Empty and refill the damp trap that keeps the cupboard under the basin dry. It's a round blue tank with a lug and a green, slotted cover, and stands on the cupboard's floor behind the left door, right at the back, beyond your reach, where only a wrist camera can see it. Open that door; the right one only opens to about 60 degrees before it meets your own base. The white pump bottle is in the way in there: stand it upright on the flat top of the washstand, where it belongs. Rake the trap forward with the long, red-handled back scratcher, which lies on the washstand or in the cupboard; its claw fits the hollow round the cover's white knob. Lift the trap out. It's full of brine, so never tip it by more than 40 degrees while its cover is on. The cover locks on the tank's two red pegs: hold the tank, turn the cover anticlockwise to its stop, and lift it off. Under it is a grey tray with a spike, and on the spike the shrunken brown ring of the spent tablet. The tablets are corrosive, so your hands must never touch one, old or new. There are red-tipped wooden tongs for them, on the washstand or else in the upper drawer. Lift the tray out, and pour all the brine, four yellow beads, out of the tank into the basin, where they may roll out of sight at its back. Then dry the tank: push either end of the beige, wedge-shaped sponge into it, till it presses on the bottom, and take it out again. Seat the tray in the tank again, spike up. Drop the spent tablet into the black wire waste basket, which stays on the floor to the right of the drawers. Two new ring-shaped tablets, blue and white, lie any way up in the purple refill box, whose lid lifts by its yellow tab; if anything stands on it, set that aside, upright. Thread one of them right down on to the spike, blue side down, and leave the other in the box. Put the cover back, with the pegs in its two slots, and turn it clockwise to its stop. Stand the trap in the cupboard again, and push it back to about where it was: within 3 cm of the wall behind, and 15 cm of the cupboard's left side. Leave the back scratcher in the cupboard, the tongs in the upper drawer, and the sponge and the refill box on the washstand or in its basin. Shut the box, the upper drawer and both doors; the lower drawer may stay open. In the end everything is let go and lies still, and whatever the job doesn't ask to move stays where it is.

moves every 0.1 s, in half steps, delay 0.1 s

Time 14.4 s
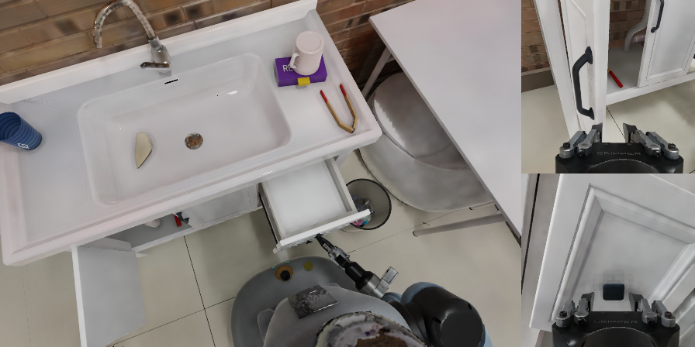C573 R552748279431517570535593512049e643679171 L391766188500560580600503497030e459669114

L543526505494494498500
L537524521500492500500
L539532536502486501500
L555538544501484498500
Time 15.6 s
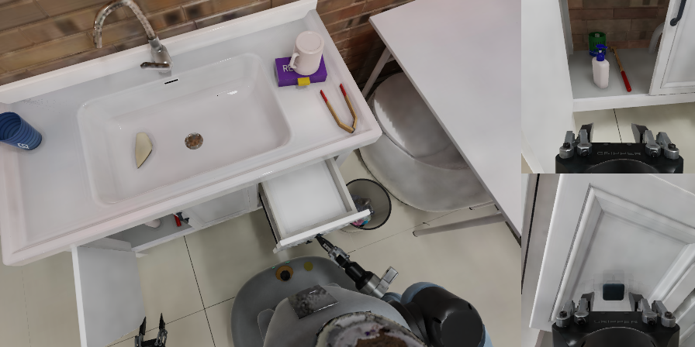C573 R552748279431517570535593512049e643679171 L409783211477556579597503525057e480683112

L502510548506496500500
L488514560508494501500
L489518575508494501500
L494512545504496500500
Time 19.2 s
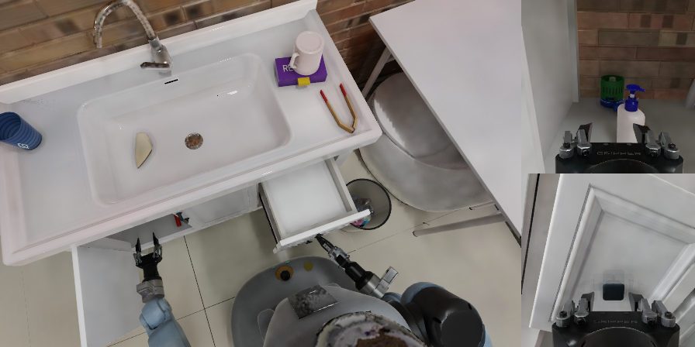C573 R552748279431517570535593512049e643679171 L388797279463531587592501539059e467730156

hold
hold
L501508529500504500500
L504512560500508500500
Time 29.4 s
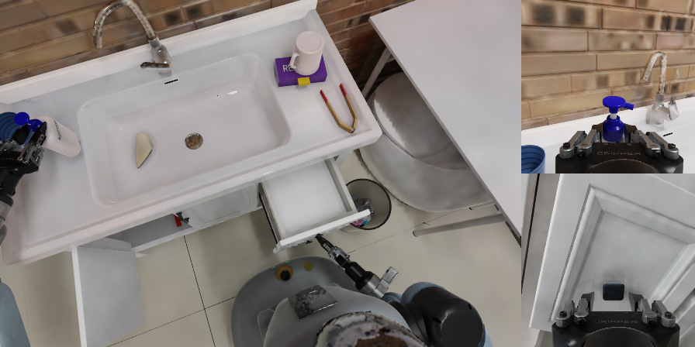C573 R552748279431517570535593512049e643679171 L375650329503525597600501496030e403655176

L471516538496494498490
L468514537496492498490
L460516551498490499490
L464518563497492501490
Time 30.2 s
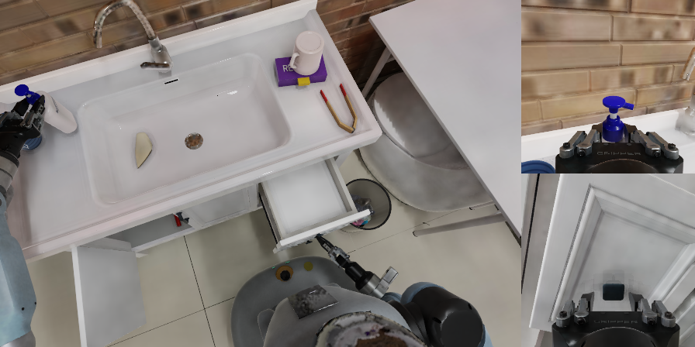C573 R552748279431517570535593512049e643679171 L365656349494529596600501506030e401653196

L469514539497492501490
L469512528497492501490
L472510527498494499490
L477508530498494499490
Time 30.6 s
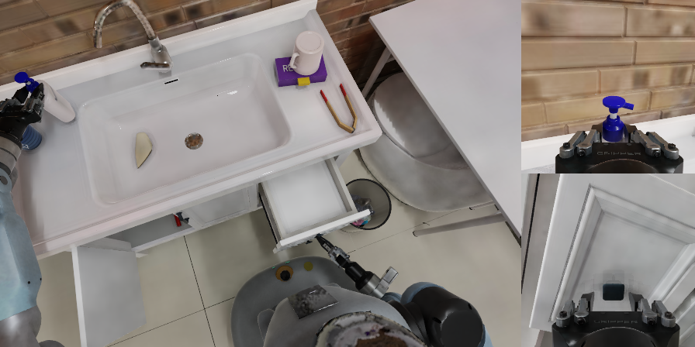C573 R552748279431517570535593512049e643679171 L361658358490530595599501510030e402652206

L478506521e505484526
L481504516e505482519
L480504511499496502490
L485502509
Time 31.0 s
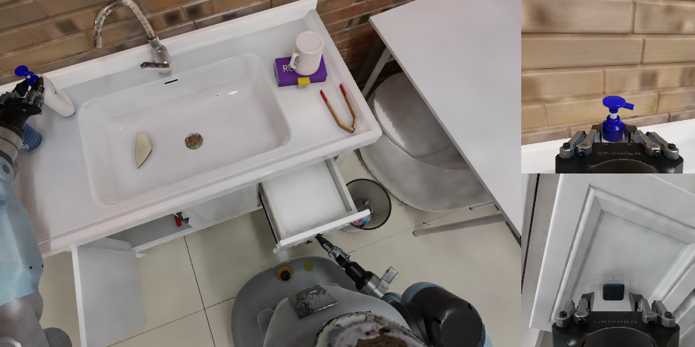C573 R552748279431517570535593512049e643679171 L358660363488531594599501512030e403650212

L487502510
L487502510498498499490
L488504508
L489502506500496500490
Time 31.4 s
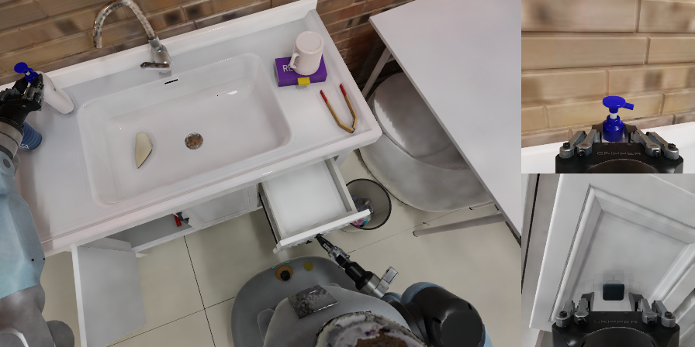C573 R552748279431517570535593512049e643679171 L357660366487532594599501513030e403650215

L488502502
L494502500
L496500498
L496500498
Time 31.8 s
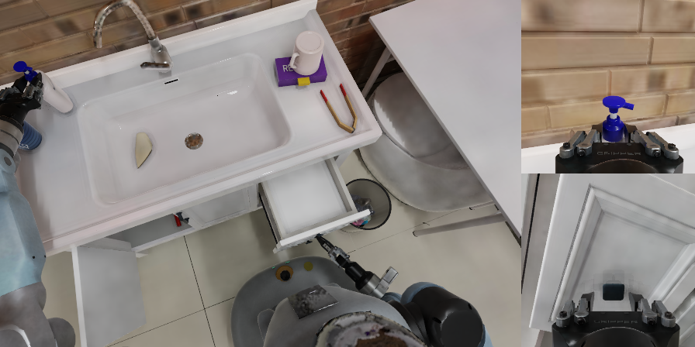C573 R552748279431517570535593512049e643679171 L356660366486532594599501515030e404650216

L496500498
L496500498
L494500498
L496500498
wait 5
L498504499
L498510499
L498514499
L500514500
L500514500
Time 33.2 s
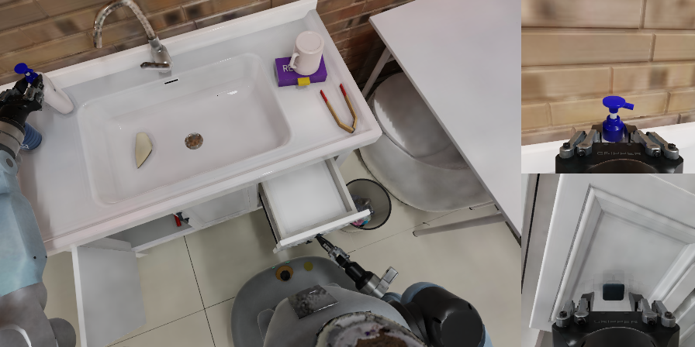C573 R552748279431517570535593512049e643679171 L355662366485531594599501515030e403651216

L502514501
L503518499
L503522499
L500500500500500500490
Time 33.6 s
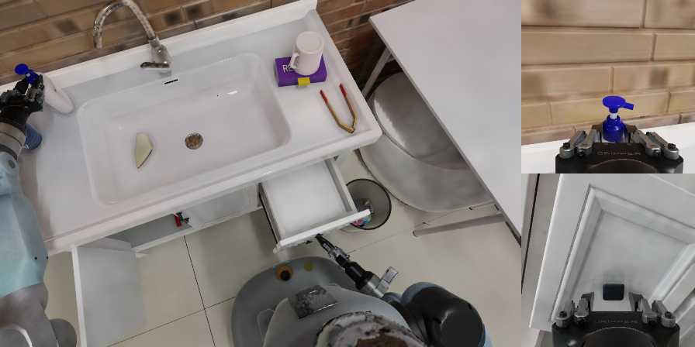C573 R552748279431517570535593512049e643679171 L355663366485530594599501515030e403651216

hold
hold
hold
hold
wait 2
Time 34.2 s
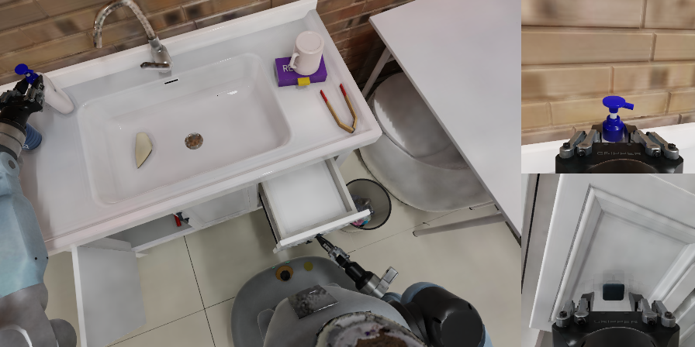C573 R552748279431517570535593512049e643679171 L355663366485530594599501515030e403651215

L500502500500500500521
L500502500500500500521
L500502500500500500518
L500504500500500500506
L500504500
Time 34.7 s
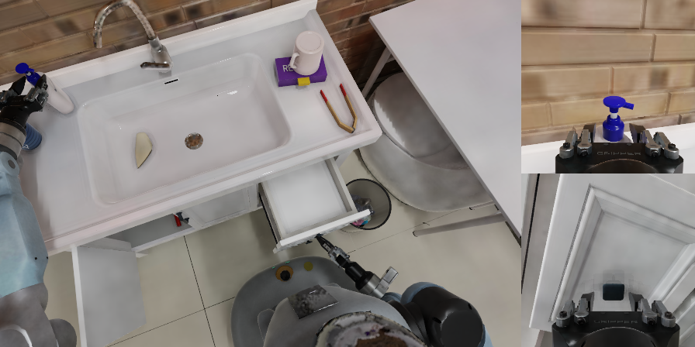C573 R552748279431517570535593512049e643679171 L355662366485530594599501515049e403651215

L500504500
L500504500
L507492473
L511478446
L515466433500502500500
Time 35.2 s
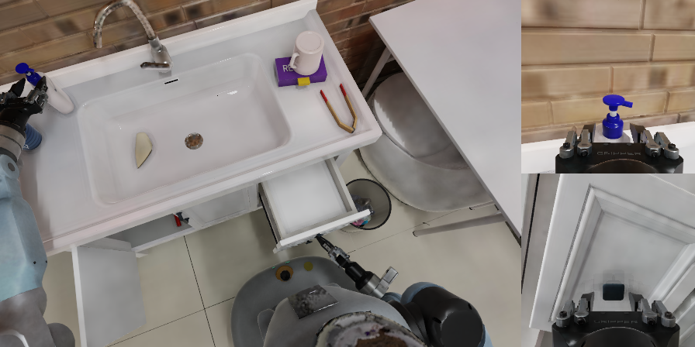C573 R552748279431517570535593512049e643679171 L355662363485530594599501516050e403651212

L518476462
L529488462500506500500
L540498449498510499500
L540494434500510500500
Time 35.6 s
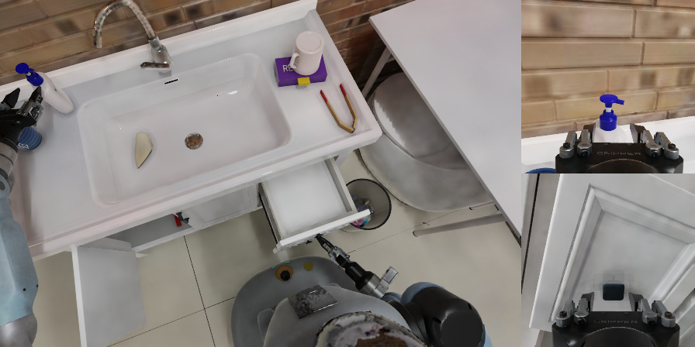C573 R552748279431517570535593512049e643679171 L359658353487530595599501513050e401651201

L532496459500508500500
L536498461499508502500e501490455
L540498449499510502500e504492443
L541498437498510499500
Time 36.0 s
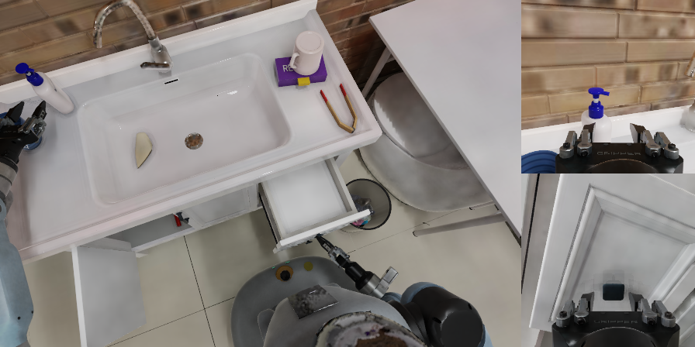C573 R552748279431517570535593512049e643679171 L365656342492530595600501508050e401651190

L532502459498508499500
L534500460499508502500
L539500447499510502500
L541500437498510499500
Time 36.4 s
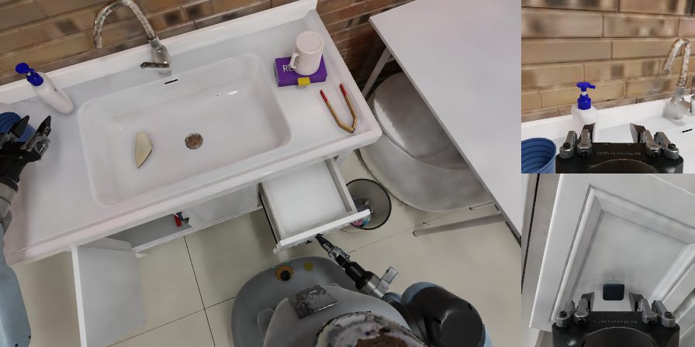C573 R552748279431517570535593512049e643679171 L371656332498530595600501502050e402651180

L531498461498506499500
L534496460500508500500
L539498447499510502500
L537498435499510502500
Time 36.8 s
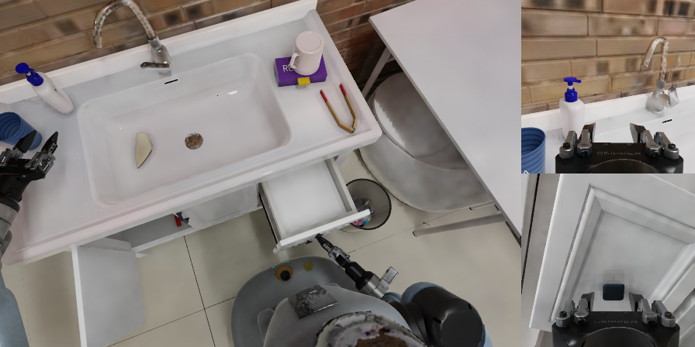C573 R552748279431517570535593512049e643679171 L377656322503531595600501496050e404653170

L531498461500508500500
L532500459498506499500
L539502447498508499500
L540498434499510502500
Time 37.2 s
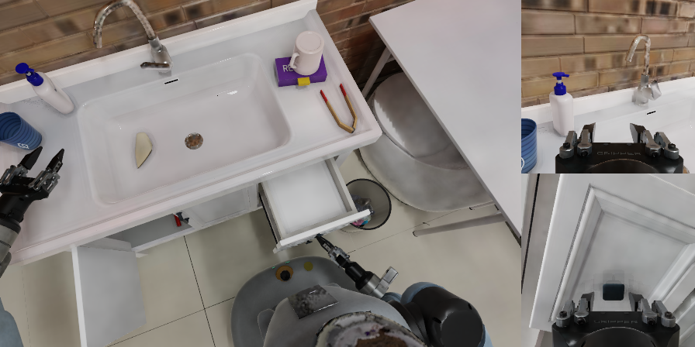C573 R552748279431517570535593512049e643679171 L383656312508531595600501491050e407655162

L530502458499506502500
L529502460498506499500
L539506447496508500500
L537506435497506501500
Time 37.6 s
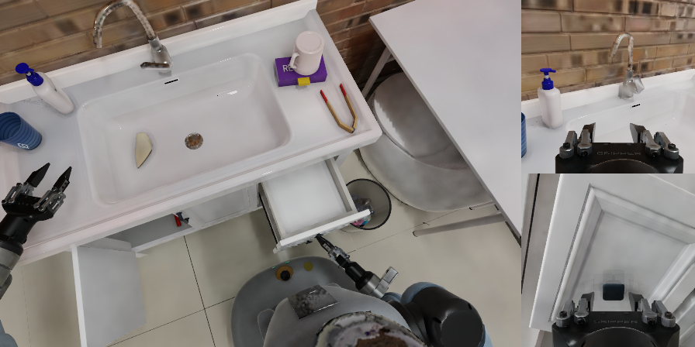C573 R552748279431517570535593512049e643679171 L389656302513533594599501486050e411657153

L527504459
L527508459497506501500
L537510446497508501500
L537512435497506501500
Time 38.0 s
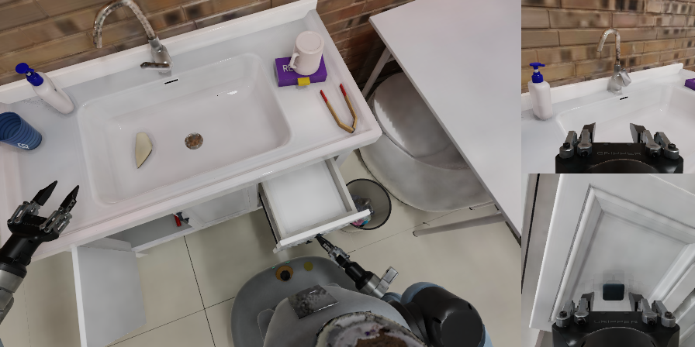C573 R552748279431517570535593512049e643679171 L395657292517534593598501482050e416659145

L527508459
L529510460496504500500
L537514446496506500500
L537514435495506502500
